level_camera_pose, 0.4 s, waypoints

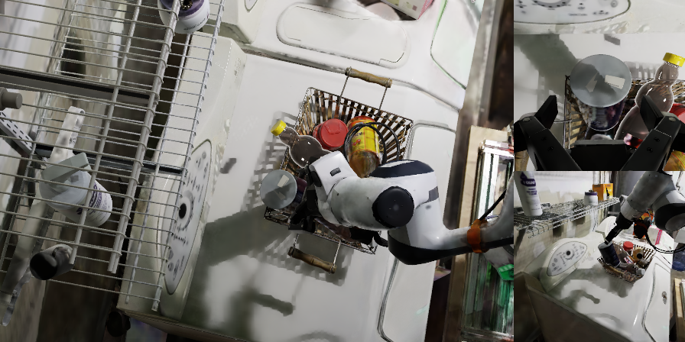R 74 1384 350, -43 86 29, 31 -16 94, 89. Camera 1602, 0 96 28, 100 0 0
R519846337457586529531484594089

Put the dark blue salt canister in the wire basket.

R527835334458586528529483594089
